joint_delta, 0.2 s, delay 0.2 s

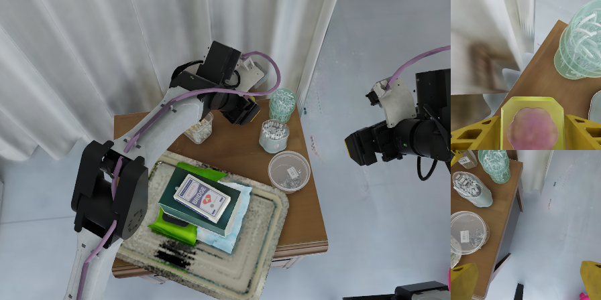R joints 4 73 68 -54 -8 -13, 312 -265 210, 50 17 -85, 33 -94 0, 87. L joints -32 138 116 -35 11 17, 485 -34 70, 35 -45 -82, -79 -61 0, 53. Camera 16 26 847, 41 -1 -91, -7 -100 -2

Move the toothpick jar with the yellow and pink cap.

R500500500500500500499 L500500497502498499499
